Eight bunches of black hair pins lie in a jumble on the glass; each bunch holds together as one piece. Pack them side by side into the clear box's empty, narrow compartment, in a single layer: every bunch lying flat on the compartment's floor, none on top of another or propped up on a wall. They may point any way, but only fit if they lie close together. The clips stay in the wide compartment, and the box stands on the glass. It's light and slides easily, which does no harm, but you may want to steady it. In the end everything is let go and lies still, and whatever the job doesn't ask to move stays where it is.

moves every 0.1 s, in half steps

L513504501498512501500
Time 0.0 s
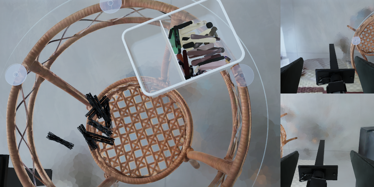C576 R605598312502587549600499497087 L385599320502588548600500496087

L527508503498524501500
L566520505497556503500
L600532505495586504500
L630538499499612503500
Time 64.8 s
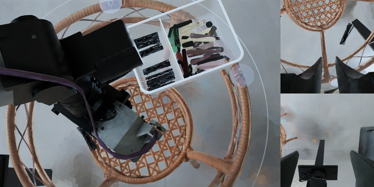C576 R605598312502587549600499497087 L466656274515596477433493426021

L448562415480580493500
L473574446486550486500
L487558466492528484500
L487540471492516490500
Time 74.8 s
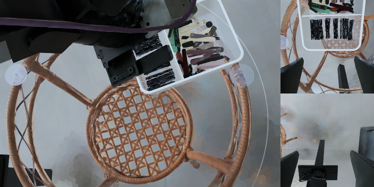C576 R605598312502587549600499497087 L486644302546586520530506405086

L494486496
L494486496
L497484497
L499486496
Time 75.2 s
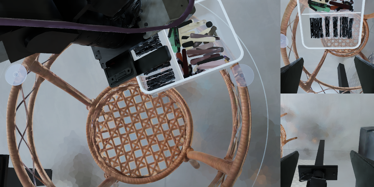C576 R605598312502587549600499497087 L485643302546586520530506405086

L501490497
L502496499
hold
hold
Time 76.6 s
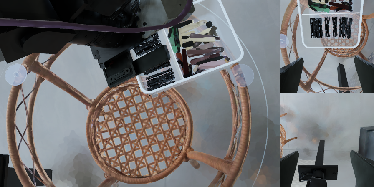C576 R605598312502587549600499497087 L485642301547586520530506405086

done
